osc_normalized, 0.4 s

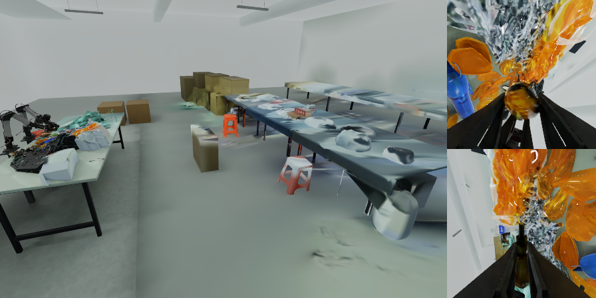R 405 -10 153, 92 -1 -39, -39 -8 -92, 15. L 407 48 147, 68 -51 -52, 62 4 78, 49. Camera 1726 -3287 1052, 27 88 -39, 95 -30 0

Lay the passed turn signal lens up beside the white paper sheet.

[0.001, -0.009, 0.002, -0.001, -0.003, -0.010, 1.00, -0.006, -0.002, 0.001, 0.010, 0.001, -0.009, 0.86]
